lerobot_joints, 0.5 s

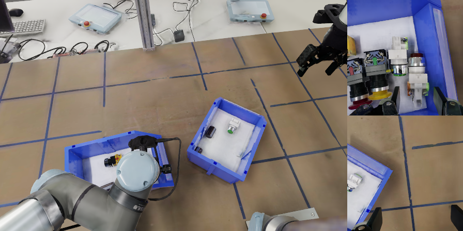R joints 61 -88 91 -89 -92 -23, 486 -498 297, -10 2 -99, -10 -100 -1, 88. L joints -122 -90 -132 -36 96 -28, 323 51 93, 22 -1 -97, -5 -100 0, 47. Camera 152 2 772, 48 -8 -87, -17 -99 0
{"right_j1.pos": 61.1, "right_j2.pos": -87.8, "right_j3.pos": 91.4, "right_j4.pos": -89.0, "right_j5.pos": -91.5, "right_j6.pos": -23.2, "right_grip.pos": 100, "left_j1.pos": -121.6, "left_j2.pos": -90.4, "left_j3.pos": -132.2, "left_j4.pos": -35.7, "left_j5.pos": 96.3, "left_j6.pos": -28.3, "left_grip.pos": 54}

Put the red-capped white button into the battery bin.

{"right_j1.pos": 61.1, "right_j2.pos": -87.8, "right_j3.pos": 91.4, "right_j4.pos": -89.0, "right_j5.pos": -91.5, "right_j6.pos": -23.2, "right_grip.pos": 100, "left_j1.pos": -120.9, "left_j2.pos": -94.9, "left_j3.pos": -133.7, "left_j4.pos": -30.2, "left_j5.pos": 95.9, "left_j6.pos": -27.6, "left_grip.pos": 9}
